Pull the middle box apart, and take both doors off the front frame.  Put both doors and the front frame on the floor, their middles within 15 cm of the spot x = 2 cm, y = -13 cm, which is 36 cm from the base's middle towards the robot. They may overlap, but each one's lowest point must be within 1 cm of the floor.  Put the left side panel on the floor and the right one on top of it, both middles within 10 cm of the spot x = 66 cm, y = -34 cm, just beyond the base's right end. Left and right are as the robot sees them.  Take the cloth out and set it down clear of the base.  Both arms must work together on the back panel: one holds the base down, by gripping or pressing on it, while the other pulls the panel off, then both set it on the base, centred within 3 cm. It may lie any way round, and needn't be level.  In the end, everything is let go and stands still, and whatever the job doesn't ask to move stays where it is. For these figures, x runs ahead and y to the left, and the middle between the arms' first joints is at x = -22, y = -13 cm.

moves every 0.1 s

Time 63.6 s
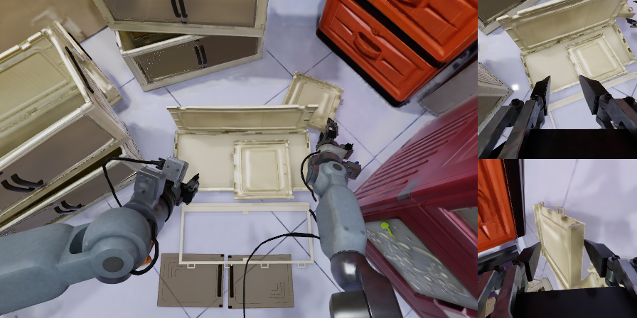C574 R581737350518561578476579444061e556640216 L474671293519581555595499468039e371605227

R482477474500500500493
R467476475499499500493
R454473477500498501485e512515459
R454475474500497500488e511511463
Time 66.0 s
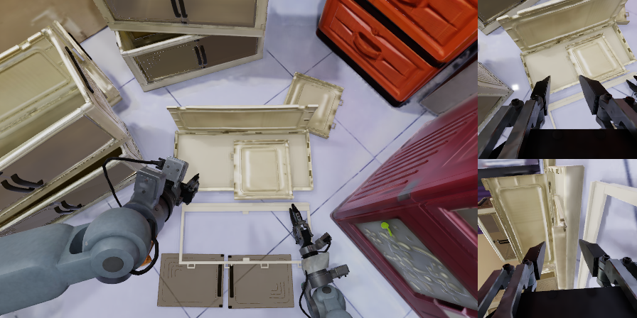C574 R547741281470519593500598480048e570652159 L474671293519581555595499468039e371605227

R497498502
R498498502
R499498501
R499498501
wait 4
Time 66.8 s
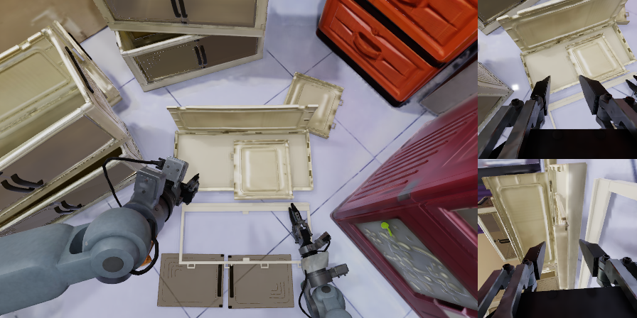C574 R546741282470519593500598481048e569652160 L474671293519581555595499468039e371605227

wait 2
R497502509
R495503516
R493503520
R496502512
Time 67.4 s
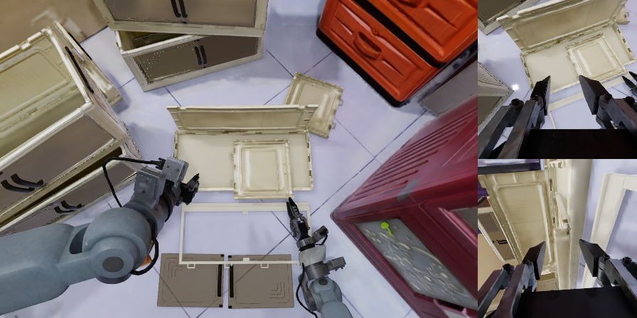C574 R545741287470518593500598481048e567653164 L474671293519581555595499468039e371605227

R498502509
R497503508
R496502510
R496501508
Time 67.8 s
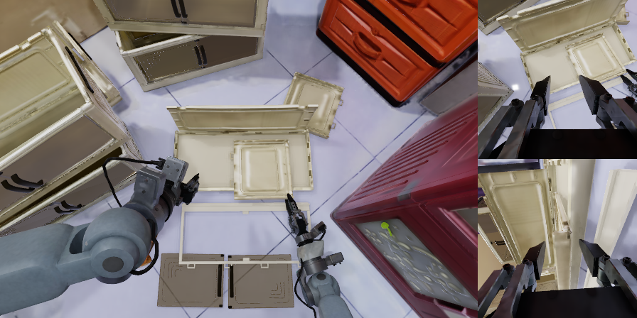C574 R544742290470519593501598481048e566653168 L474671293519581555595499468039e371605227

R497501508
R497502508
R497501508
R498501505
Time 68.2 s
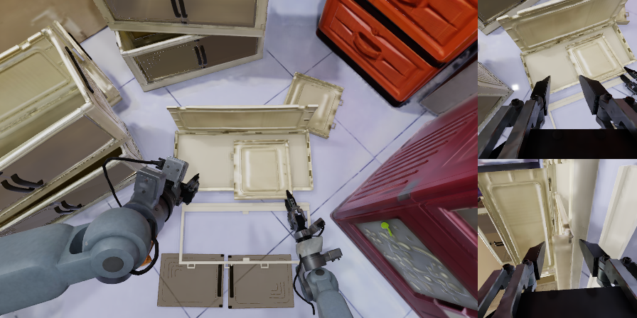C574 R543743293470519593501598481048e565654171 L474671293519581555595499468039e371605227

R498501502500500500460
R498500501500500500460
R498500501500500500461
R499500500500500500476
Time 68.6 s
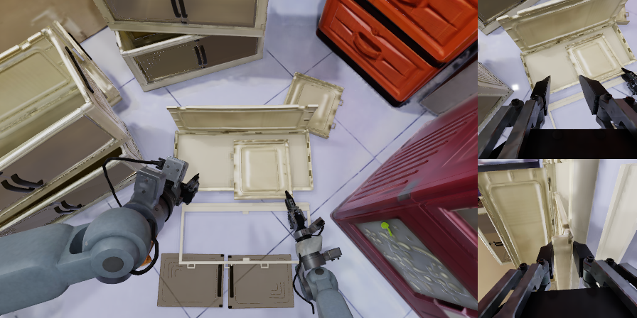C574 R543743293470519593501598480025e565654170 L474671293519581555595499468039e371605227

R499500500500500500476
R499500500500500500476
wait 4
R499477498
R498455496501501500490
R497439496504503501490
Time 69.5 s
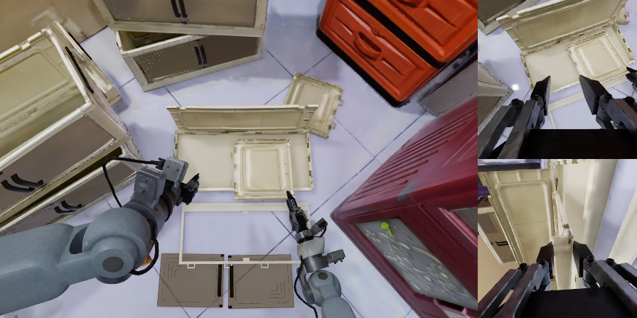C574 R543734292471520594502598479025e570651160 L474671293519581555595499468039e371605227

R492436500505504502490
R491436501505504501490
R493437501505504501490
R493438501505505501490e499492468
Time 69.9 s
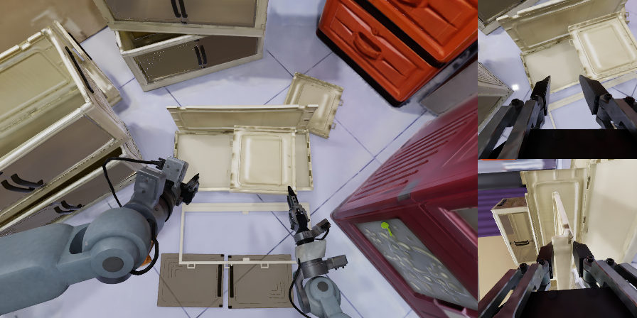C574 R540711292477515596501599484025e575647147 L474671293519581555595499468039e371605227

R493438501504505501490e495494470
R495438501504505501490
R495438502505505501490
R499448511504506500490
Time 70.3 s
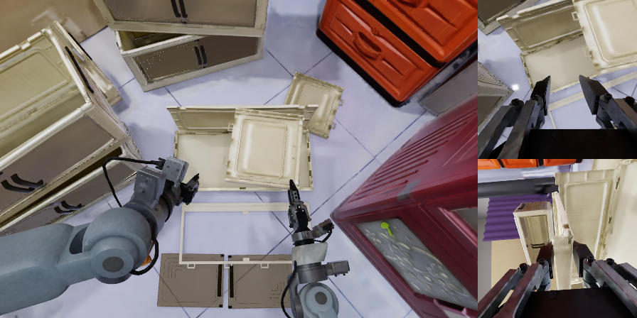C574 R538689292485512598499599488025e573645139 L474671293519581555595499468039e371605227

R501458519503507500490
R507472535503509500490e478515517
R511482547503510501490e472521531
R517491554502511501490
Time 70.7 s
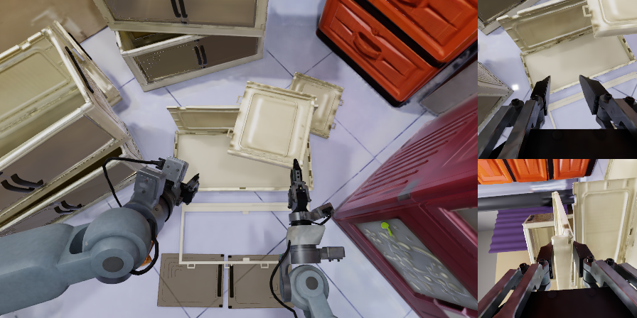C574 R541681306497509600498600491025e566650146 L474671293519581555595499468039e371605227

R519494556502512499490
R517495557502512499490
R516495557501511500490
R516496556501511500490
